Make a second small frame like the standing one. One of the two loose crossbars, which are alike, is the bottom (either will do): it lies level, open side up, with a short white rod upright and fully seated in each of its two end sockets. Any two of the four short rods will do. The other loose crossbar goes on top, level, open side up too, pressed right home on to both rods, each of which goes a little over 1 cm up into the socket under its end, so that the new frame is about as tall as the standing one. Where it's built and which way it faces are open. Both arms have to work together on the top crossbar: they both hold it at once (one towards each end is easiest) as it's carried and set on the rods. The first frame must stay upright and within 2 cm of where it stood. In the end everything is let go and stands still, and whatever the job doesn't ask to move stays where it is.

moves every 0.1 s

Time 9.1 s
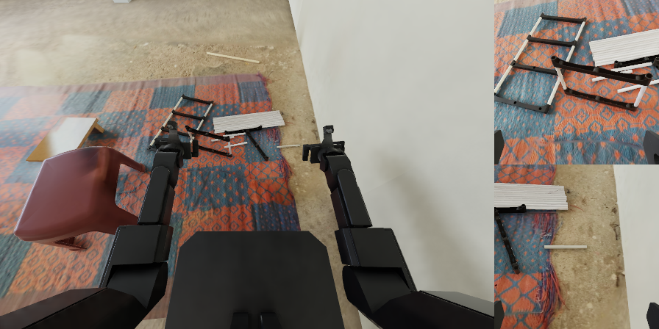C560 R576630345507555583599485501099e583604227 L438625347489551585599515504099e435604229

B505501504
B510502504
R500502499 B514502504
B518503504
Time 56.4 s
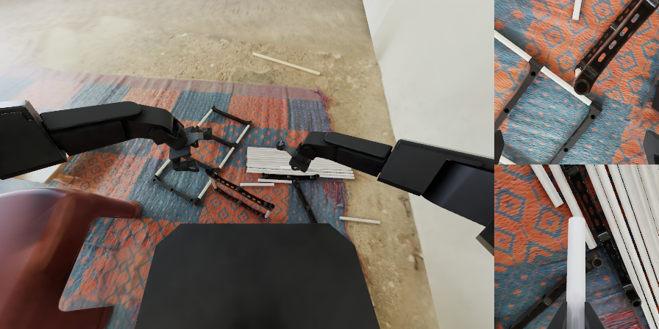C561 R550646327494600504550500586011e609563283 L458617322525597504517499401099e389537280

R496495503
R496495503
R496495503
R496495503
R498496504
R499497504
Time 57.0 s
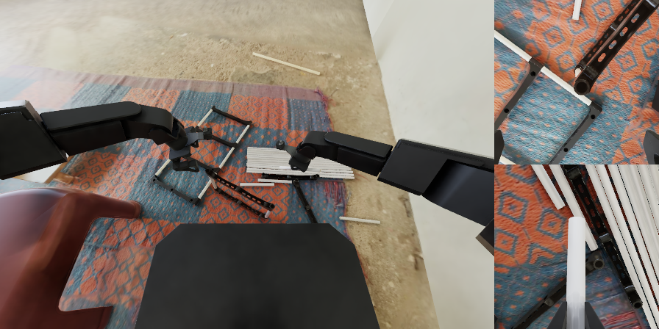C561 R550646328493600504550501586011e609563283 L458617322525597504517499401099e389537280

R499498503
R499499502
R499498502
R499498502
R499499502
R499499502
R500499502
R499499502
R499499502
R500499502
R500499502
R500499502 Le503488507
R500499502 Le506475514
R500499502 L498498501e510466518
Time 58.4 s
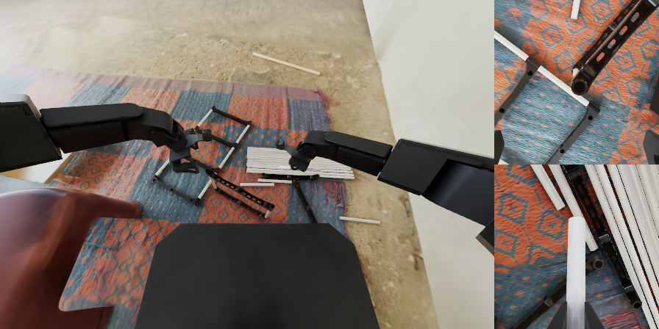C561 R549645328492600504550500586011e609563283 L457619322526597504519499402099e390532283

R500499502 L500496502e513467519
R500499502 L502499498e512475515
L503499495
L503499496
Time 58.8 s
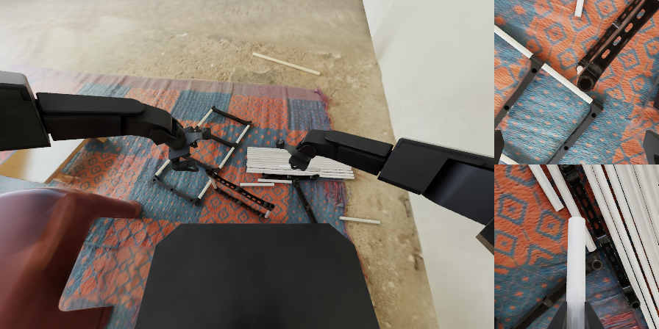C561 R549645328492600504551500586011e609563283 L456618322524597504519499402099e393524288

L504498497
L503498498
L503498498
L503498498
L503498498
L503498498
L503499499
L502499499
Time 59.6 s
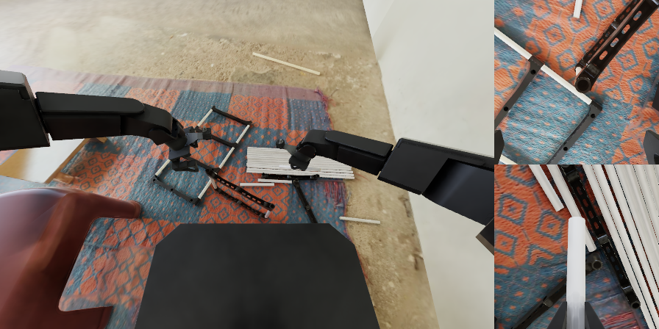C561 R549645328492600504550500586011e609563283 L457618322525597504518499402099e394524288

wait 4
R494501499501499501490e499504498
R478502495504498506490e496514493
R454502489508497512490e492528485
R431501477510496518490e486543474
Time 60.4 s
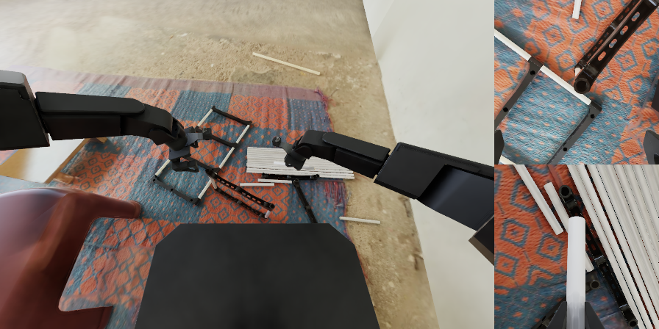C561 R540643329482597514550497587011e608568279 L457618322525597504518499402099e394523288

R419493472513497523490e482553463
R421478476516502527490e481556452
R434464482519507528490e480555442
R453454487521512527490e478552433
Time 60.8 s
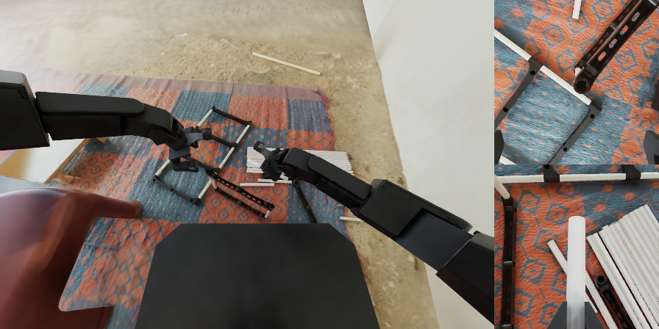C561 R513634324453579540556492582011e601588261 L457618322525597504518499402099e394523288

R476449490521517526490e477546425
R501449494521521521490e477537421
R523454495519523516490e478528422
R536460494517523511490e479519428
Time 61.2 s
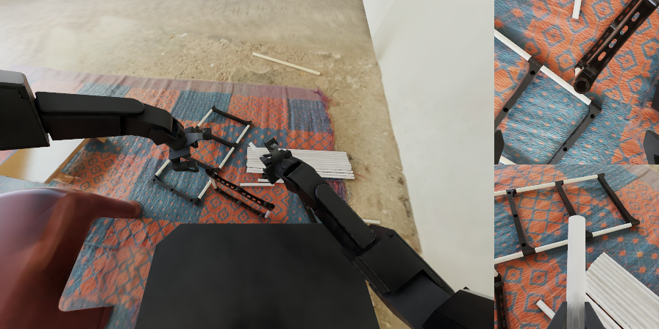C561 R516615323453550573580488559011e592602233 L457618322525597504518499402099e393523288

R542468491514521506490e482511437
R537477489510516503490e486506451
R524486491506510502490e491503469
R510494495503505501490e495502486
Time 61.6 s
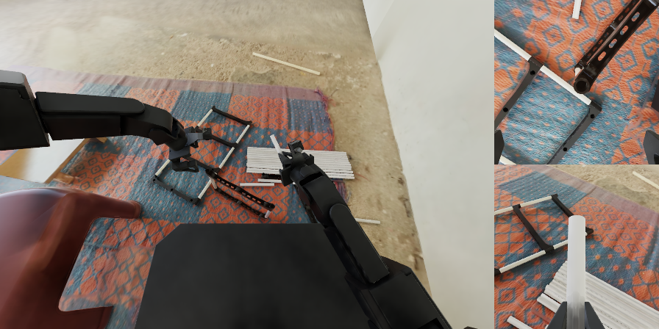C561 R529608321467538586590486541011e588604216 L457618322525597504518499402099e393523288

R501498498
R499501497
R499501497
R499501497
R499501497
R499501497
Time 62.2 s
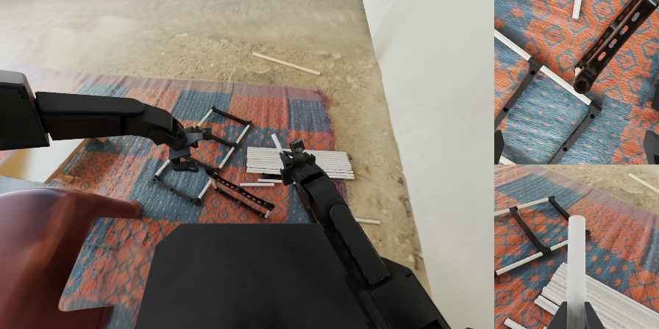C561 R529607321468537587590485540011e587604216 L457618322525597504518499402099e393523288

R498502497
R499502498
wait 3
B500498494
B499495489
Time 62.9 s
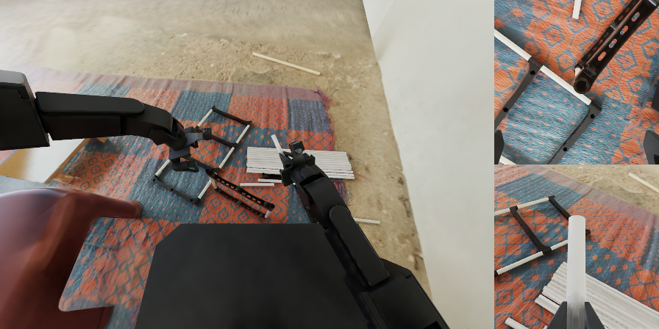C561 R529607321468537587591485540011e587604215 L457618322525597504517499402099e394523288

B498493483
B498491481
B497489479
B497489479
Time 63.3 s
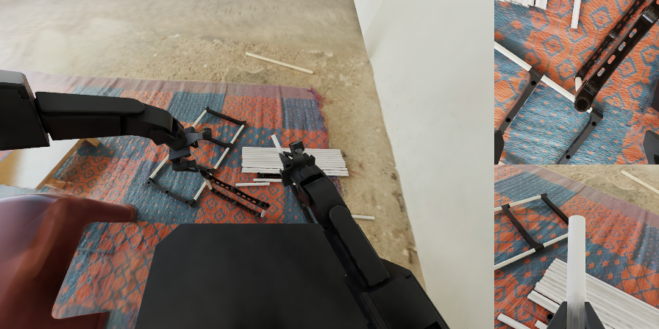C560 R530606322468537587591485539011e587603216 L458617323525597504517499401099e394522290

B497489479
B496489480
B496489480
B496489480
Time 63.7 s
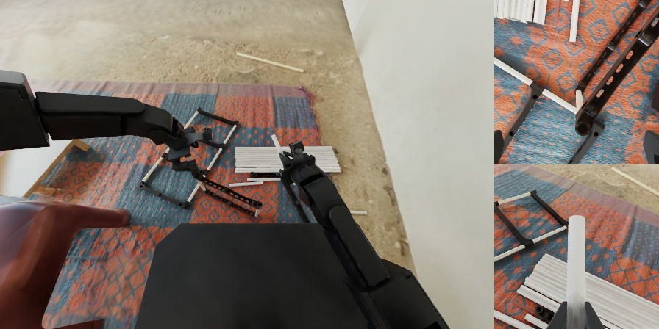C560 R528606322468537587591485539011e586603217 L456616324525597504517499401099e393522291

B496489480
B496490480
B496490480
B496490480
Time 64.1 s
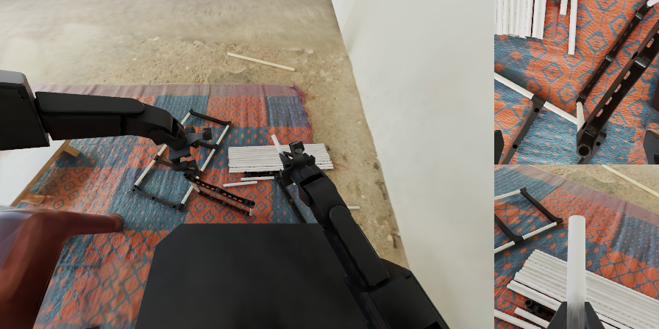C560 R530605323468537587591485539011e587602217 L458616324525597504517499401099e394522291

B496489479
B496489479
B496489479
B496489479
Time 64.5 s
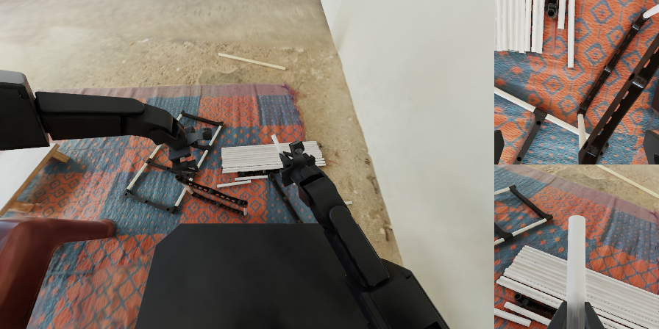C560 R530607318469537588591485538011e586604212 L458617320525597503516499401099e394523288

B496489480
B495489480
B495489480
B495489480
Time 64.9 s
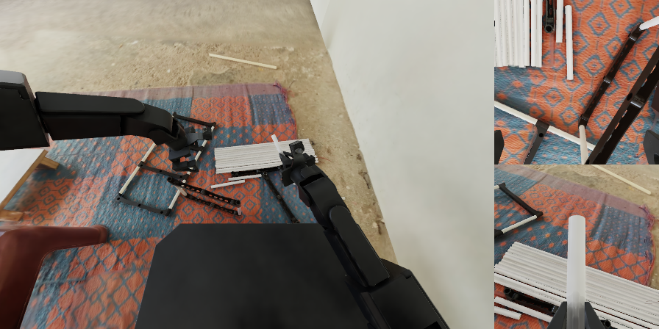C560 R530609320468537587591485539011e587606214 L458619321525597504517499401099e394525288

B496489480
B496490480
B496490479
B496490479
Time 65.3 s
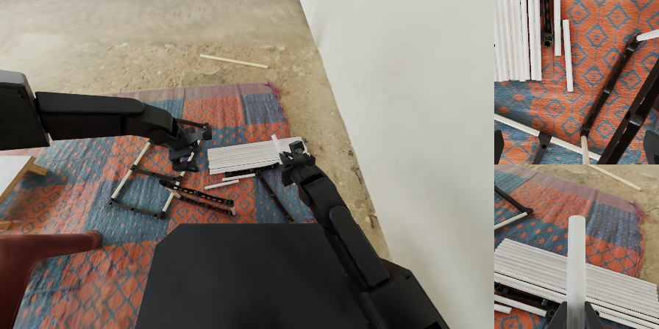C561 R530608321468537587591485539011e587605215 L458619322525597504517499401099e394524288

B496489479
B496489480
B496489480
B496489480
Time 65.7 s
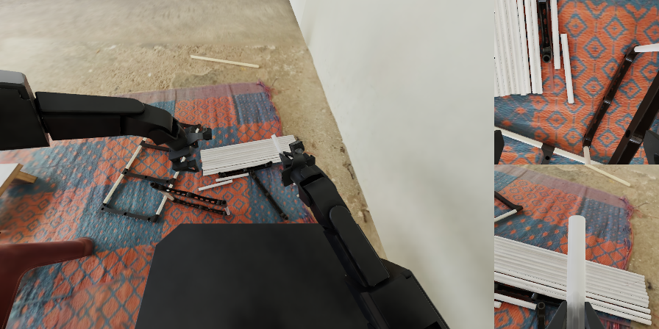C562 R529608320467537587590485541011e588605215 L457619320525597504519499402099e394524285

B496489480
B496489479
B496489480
B496489480
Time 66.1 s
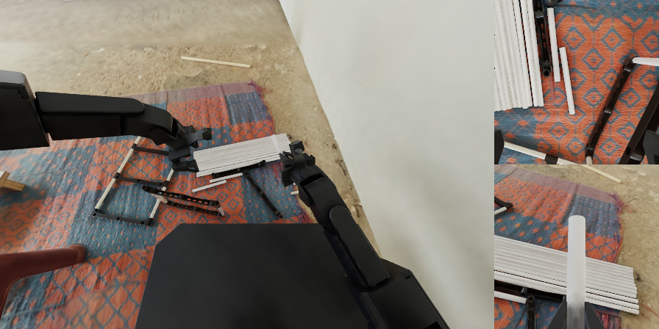C561 R530608321469537587591485539011e587605215 L458618323525597503516499401099e394524290

B496489480
B496489479
B496489479
B496489479
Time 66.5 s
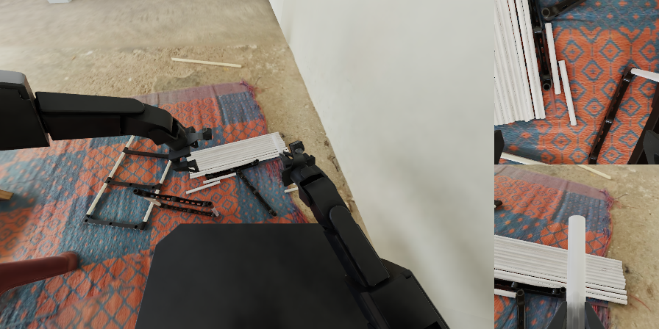C560 R531609321468537587591485539011e588606216 L459619323525597504517499402099e395525289

B496489480
B498489480
B499489480
B500489480
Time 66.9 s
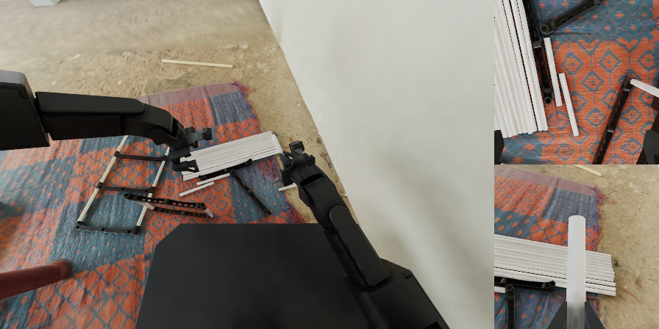C561 R527608323468537587591485539011e585605217 L455618324525597504517499401099e391524291

B501489480
B501489479
B502489480
B502489479
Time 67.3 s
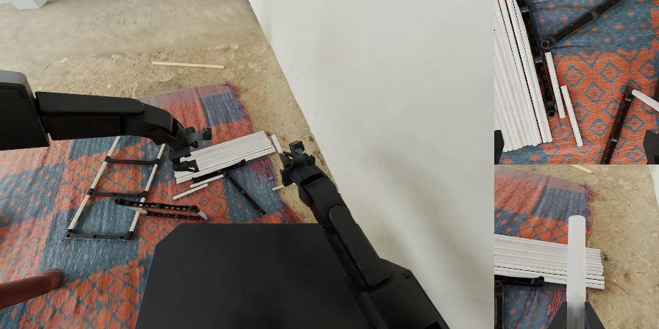C560 R525606327468537587591485539011e582603221 L453617328525597504517499401099e389522295

B502489480
B502489480
B502489480
B502489480
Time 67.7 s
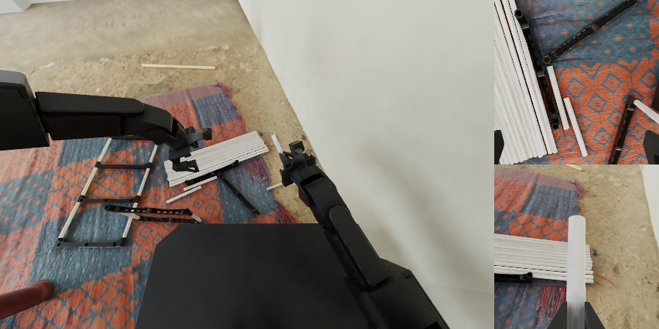C560 R528602322469537587591485539011e585599216 L456613324525597503517499401099e392518291

B502489480
B502489479
B502489479
B502489479
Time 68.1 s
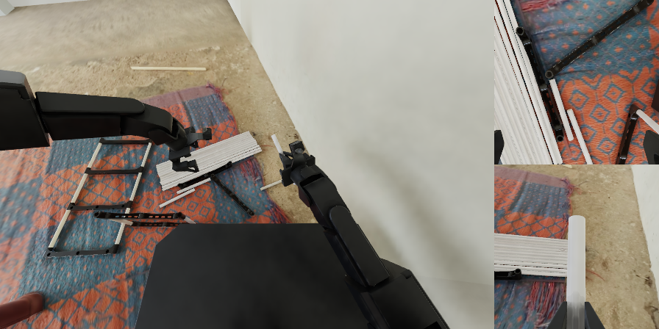C560 R530610322468537587590485540011e588607217 L458621323525597504518499402099e394526289

B502489480
B502489480
B502489480
B502489480
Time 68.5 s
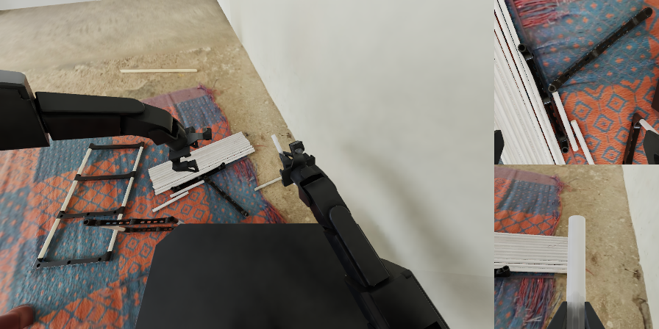C561 R529607321468537587591485539011e586604215 L457618323525597503517499401099e393524289

B502489479
B502489479
B502489479
B502488480
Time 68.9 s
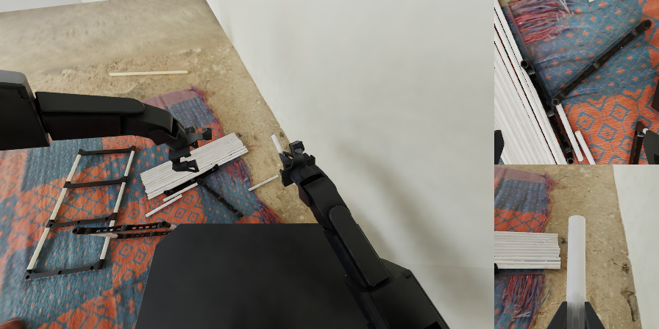C560 R528606320468537587591485540011e586603215 L456617322525597504517499402099e392522288

B502488480
B501488480
B501489480
B501489480
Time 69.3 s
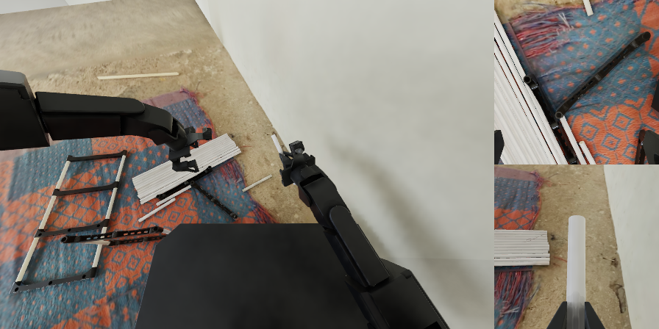C561 R529609321469537588591485538011e585606214 L457619323525597503516499401099e393525290

B502489480
B502489480
B502489479
B502489479
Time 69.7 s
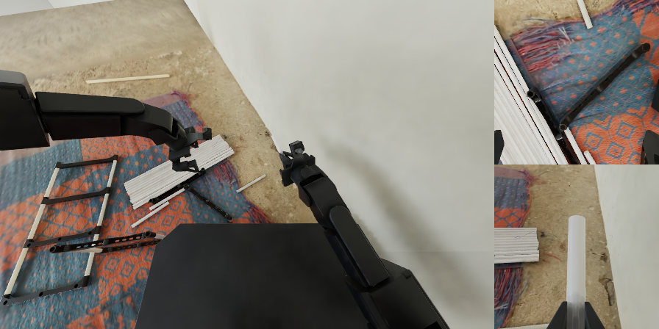C560 R530608322468537587591485539011e588605217 L458618323525597504517499402099e394524290

B502489479
B502488480
B502488480
B502488480
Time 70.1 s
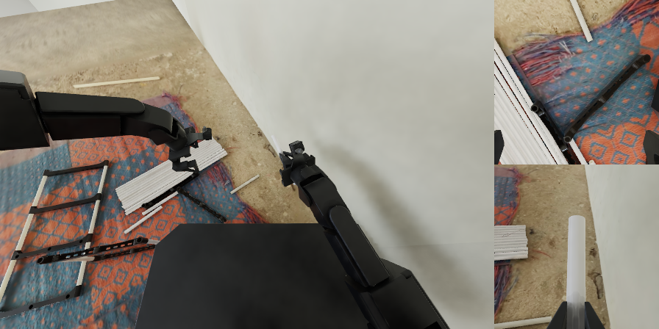C560 R528607323468537587591485539011e585604218 L456617325525597503517499401099e392523292

B502489480
B502489480
B502489479
B502489480
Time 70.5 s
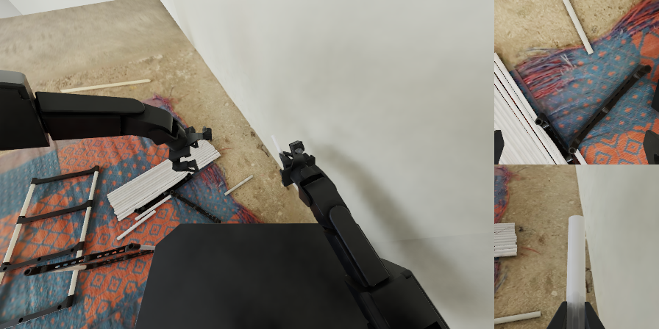C560 R527606322469537588591485538011e583603216 L455617325525597503516499401099e391522292

B501491485
B501494491
hold
hold
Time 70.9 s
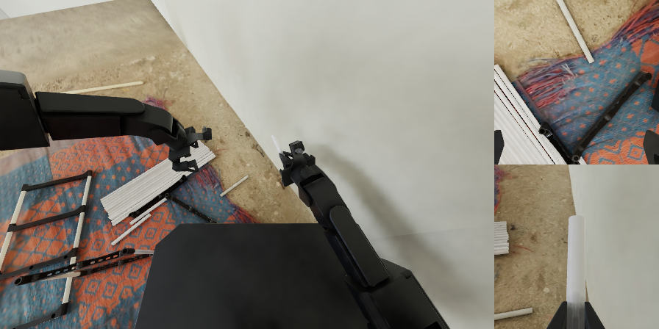C560 R528606321468537587591485539011e585603216 L456616323525597504517499401099e392522289

hold
hold
hold
L492505490500507498500
L484509479500514496500
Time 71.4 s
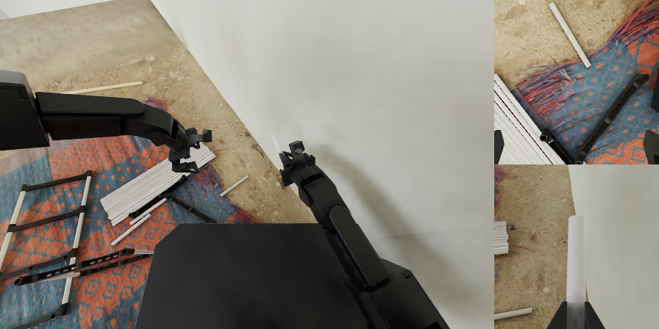C560 R528606321468537587591485539011e585603216 L456617321529596502508499400099e391522289

L474513473500515497500
L469515471499514497500
L473515469498514497500
L474516468497515497500
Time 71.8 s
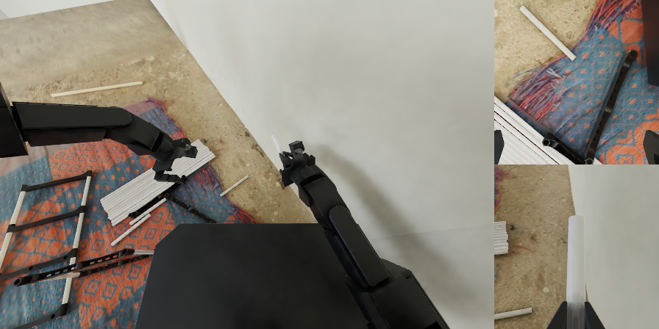C560 R527606321468537587591485539011e585603216 L448620312534594496483502401099e386522284

L475517465496515497500
L474517466497514497500e486510481
L475521466496514497500e487513483
L477523467496513496500
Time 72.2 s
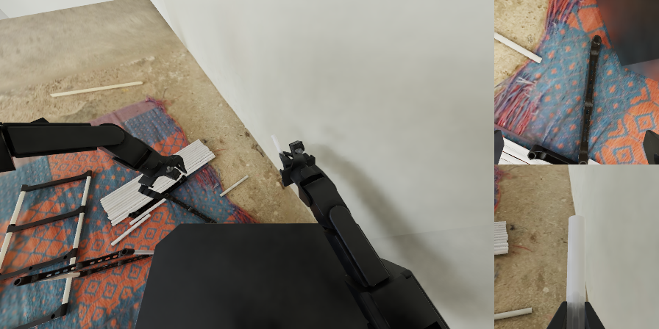C560 R527606322468537587591485539011e585603216 L439626300536592484459500409099e383524279

L485517480498508498500
L488523487497502499500
L489534488498502499500
L484544485497503502500
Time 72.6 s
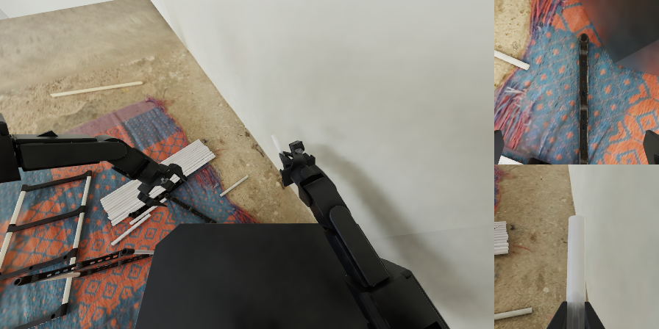C560 R527606321468537587591485539011e585603216 L436634296538590481452502412099e383528279

L491545488497502502500
L495543496
L494542497498499502500e511531504
L491531496498498502500e506524499
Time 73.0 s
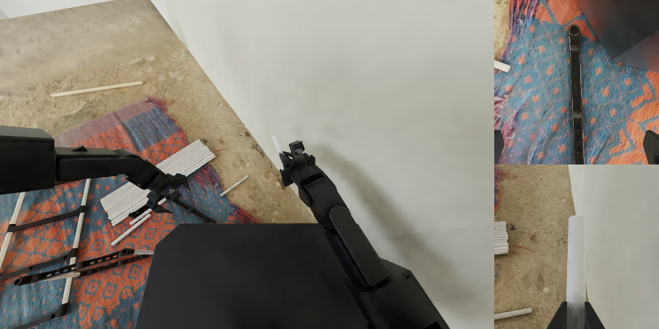C560 R527606321468537587591485539011e585603216 L436647294537590478450500414099e388537282

L493525498499497502500
L494521501
L497523500
L497522496
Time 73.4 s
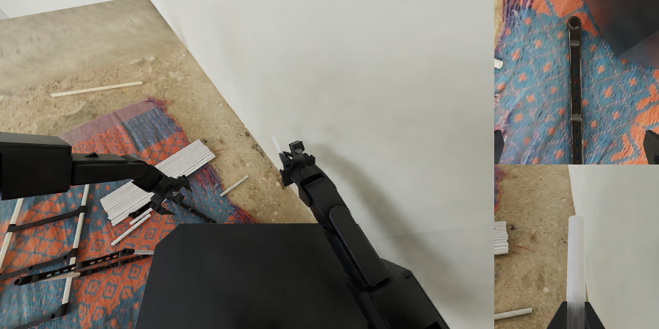C560 R527606321468537587591485539011e585603216 L436654294537590479451500413099e390542283

L494518497
L493515497
L494515497
L495515496
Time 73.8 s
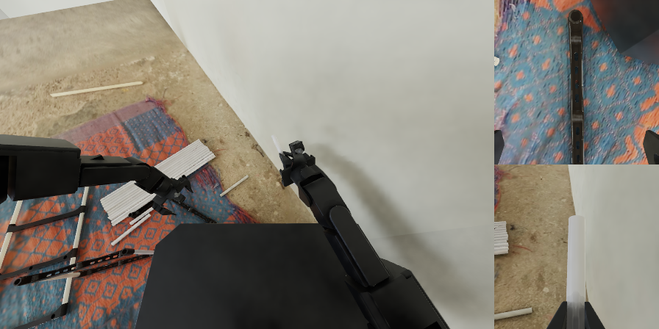C560 R527606321468537587591485539011e585603216 L436657295537590480451500413099e392545283

L496515496
L495514496
L494511496
L494508495
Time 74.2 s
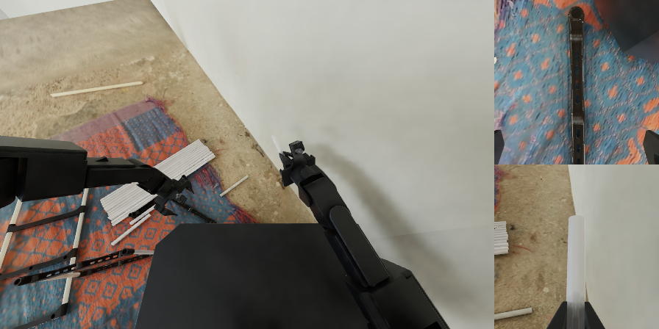C560 R527606321468537587591485539011e585603216 L436659295537590480451500413099e393547284

L495507496
L495507496
L495507496
L495507495
L495507495
L497505496
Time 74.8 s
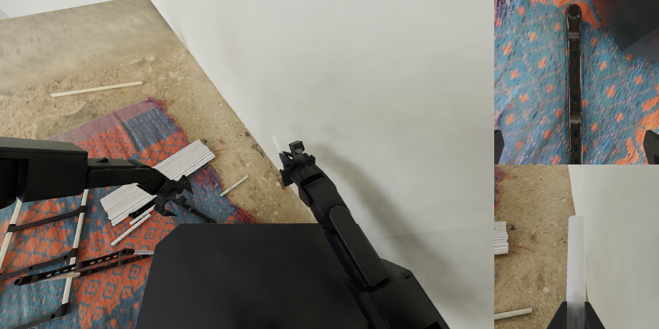C560 R527606321468537587591485539011e585603216 L435660295537591479451500413099e393547284

L497504498
L497504498
L497504498
L497504498
L497504498
L498503498
L499502498
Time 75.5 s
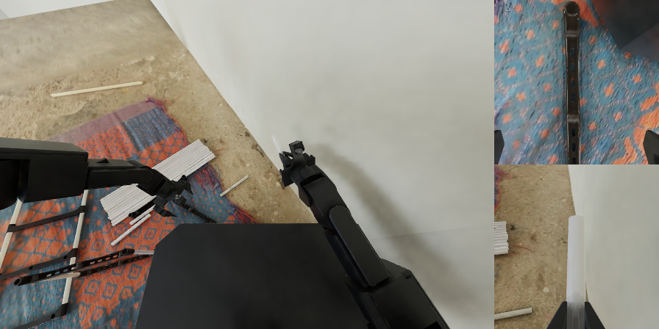C560 R527606321468537587591485539011e585603216 L435661294537591479452499412099e393547283

hold
hold
L499516501500500500477
L498531501500499500477
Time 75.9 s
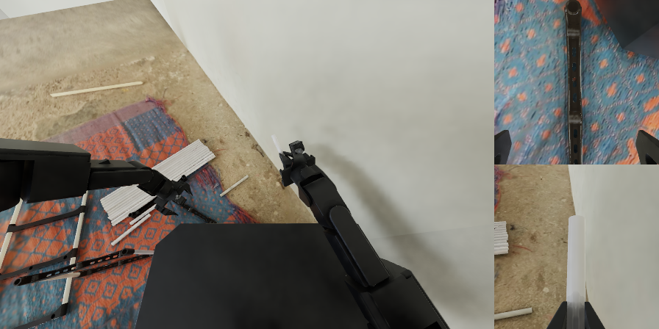C560 R527606321468537587591485539011e585603216 L435664295538590480452500412081e395549284

L498533500499499501487
L495533500499499501481
L492532505501499501481
L491532503500499503489
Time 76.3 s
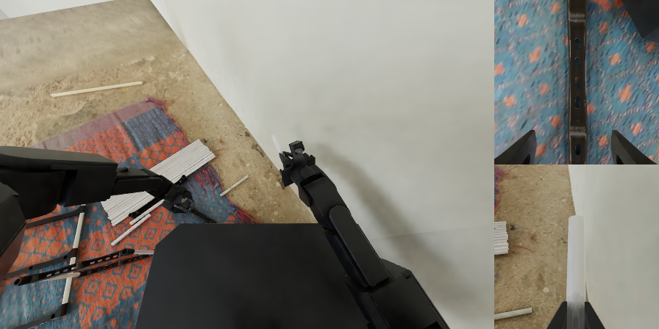C560 R527606321468537587591485539011e585603216 L435676295539590480452500412053e402559285

L494527499
L495522501
L495519502e511517496
L495514500e506513495
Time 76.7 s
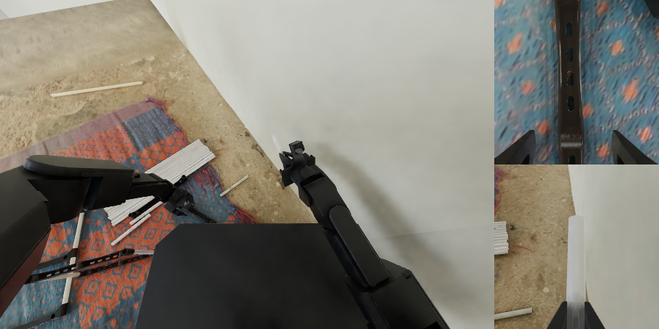C560 R527606321468537587591485539011e585603216 L433684294536591478451499413053e408566285

L499511501501497500500
L500508504
L501508504
L501508502
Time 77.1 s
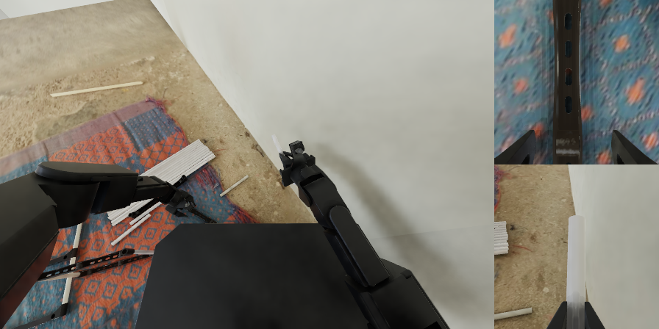C560 R527606321468537587591485539011e585603216 L433687294537591479453499412053e410569284

L500508501
L499508501
L499507502
L500504502
